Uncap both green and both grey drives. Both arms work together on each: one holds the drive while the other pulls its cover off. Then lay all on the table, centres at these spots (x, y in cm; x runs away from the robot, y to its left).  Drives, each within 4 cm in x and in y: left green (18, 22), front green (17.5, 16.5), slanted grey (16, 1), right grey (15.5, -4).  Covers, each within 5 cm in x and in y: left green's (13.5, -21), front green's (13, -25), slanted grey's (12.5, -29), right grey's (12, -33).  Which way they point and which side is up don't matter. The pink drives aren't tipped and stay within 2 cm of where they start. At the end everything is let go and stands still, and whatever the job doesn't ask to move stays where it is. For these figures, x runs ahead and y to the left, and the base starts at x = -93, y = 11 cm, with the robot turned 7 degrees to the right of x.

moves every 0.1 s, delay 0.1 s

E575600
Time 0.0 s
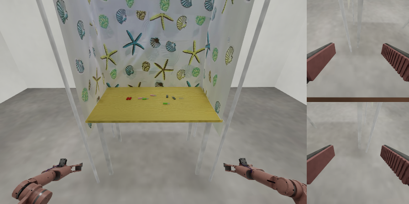C530 R609681387497566575600502502081e614628259 L387679386500564576600499502083e384627257 E502532

R497501500 E575600
R497501500 E532557
R496501500 E503513
R496501501
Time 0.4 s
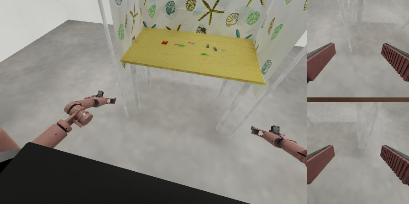C549 R645677351517566573597501476081e616623225 L430675408520564574597498475083e393623284 E515550

R497501501
R498500501
R498493500e499493500 L500493500e500493500
R499486500e499486500 L500486500e500486500
R500482500e500482500 L500482500e500482500
R500482500e500482500 L500482500e500482500
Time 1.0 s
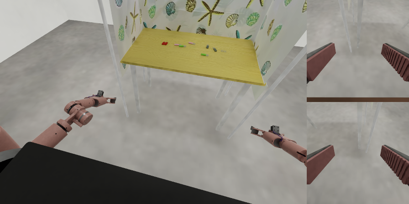C550 R646677352516566573597502477081e618623227 L430674408519564574597499476083e394622283 E515550

R500483500e500482500 L500483500e500482500
R499483500e500482500 L500482500e500482500
R499482501e500483500 L500482500e500483500
R500482501e500483501 L500482500e500483500
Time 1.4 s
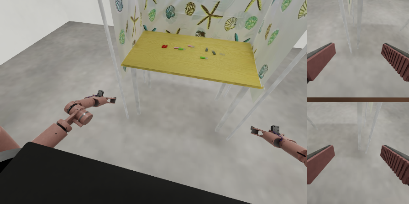C551 R644679352516566573597502477081e616625227 L428676407519564574597499476083e392624283 E515550

R500482500e500482500 L500482501e500482501
R499482500e500482500 L500482500e500482500
R500482500e500482500 L500482500e500482500
R500482500e500482500 L500482500e500482500
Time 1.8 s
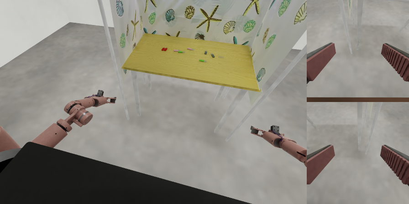C550 R644678352517566573597502476081e615624227 L429675409520564574597499475083e392624285 E515550

R499485500e500485500 L500485500e500485500
R500492501e500492501 L500493500e500492500
Re499496501 Le500496500
Re500498500 Le500498500
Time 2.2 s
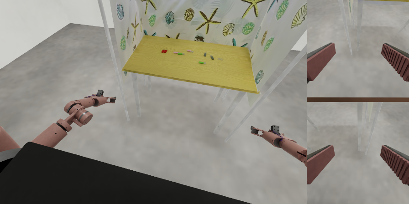C549 R644677352516566573597502477081e617623226 L429673408519564574597499476083e393622283 E515550

Re500500500 Le500500500
Re500500500 Le500500500
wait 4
R490498499501498499461 L502498493499503501462
R481497498501496498461 L503497486498506502462
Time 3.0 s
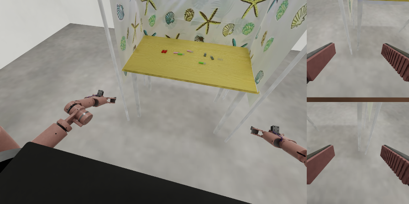C549 R644677352516566573597501477077e616623226 L429673408520564574597499475078e391622283 E515550

R461496497502491496470 L505496470495513504471
R445494497503487494489 L509493457493519505491
R437494494503485493500 L510492449492522507500
R435492494504485492500 L510492444492524507500
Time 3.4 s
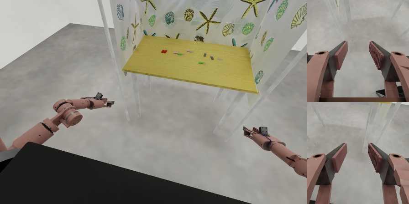C549 R625675351509562578600495492042e612623220 L433671394530571563589502455043e377619284 E515550

R434493494504485493500 L511491443492525507500
R433493495503485493500 L510492443491524508500
R434493495503485493500 L510491448492522507500
R433492495504485493500 L509491453493521506500
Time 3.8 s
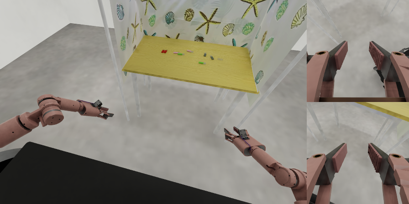C549 R597672348498557582597483515042e606622214 L438667370541582540567502426043e360610289 E515550

R434492495504485493500 L506494467495515504500
R433492495504485493500 L503496481497509503500
R434492495504484493500 L501499492499504502500
R433491495504484493500 L501499498
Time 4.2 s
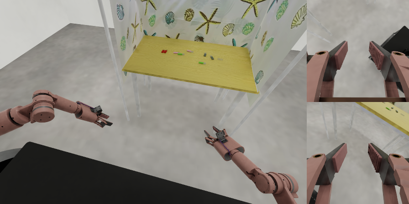C549 R569669345485553583589471535042e600622213 L441666357543587526552500415043e354604295 E515550

R434491495504485492500
R433491495504485493500
R433491496504485493500
R434491496504485493500
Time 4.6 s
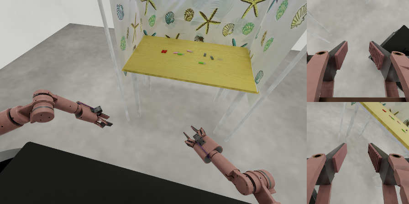C549 R540666343472551581575459552042e593621216 L441666356543587525551500414043e354604295 E515550

R433490496504485493500
R433491496504485493500
R433491495504485493500
R434490495504484493500
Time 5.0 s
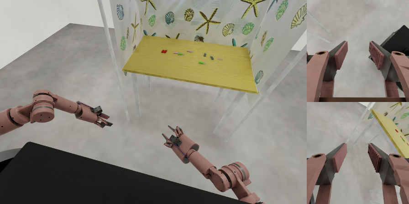C549 R512663341459550576556448564042e585619224 L441666356543587526551500414043e354604295 E515550

R436490496503485493500
R439490497504486493500
R456492497503490496500
R473495498502494497500
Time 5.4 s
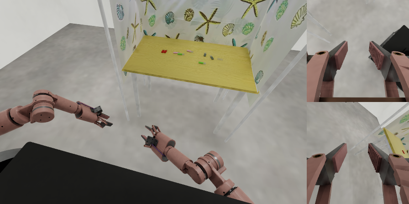C549 R486660338449551569536440571042e577616234 L441666356543587526551500414043e354604295 E515550

R487498499501497498500
R496498500e501499505
hold
hold
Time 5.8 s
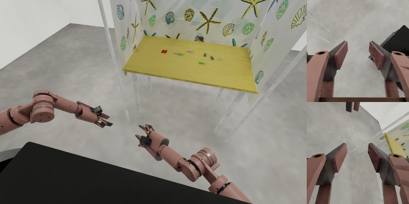C549 R481659338447551568532438572042e575614238 L441666356543587526551500414043e354604295 E515550

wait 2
B505499498
B510498496
B514497495
B518496495
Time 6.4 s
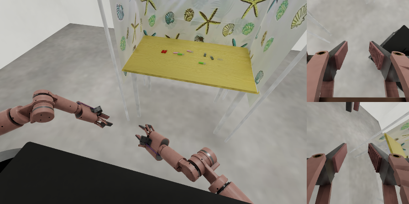C549 R482659339447551568532438572042e575614238 L441666357543587525551500414043e355604296 E515550

B519496495
B519496495
B519496495
B519496495
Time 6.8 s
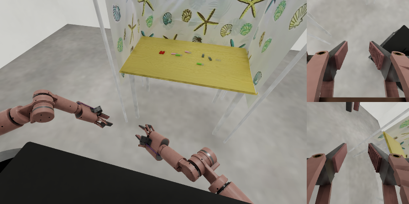C550 R481660339448551568533438571042e573616238 L440667358543587525551500414043e353606298 E515550

B519496494
B519495494
B519495495
B518495495
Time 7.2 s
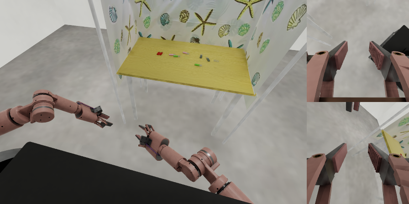C550 R481658340447551568532438572042e574613239 L440665358543587526552500414043e354604297 E515550

B518496495
B518496495
B519496495
B519496494
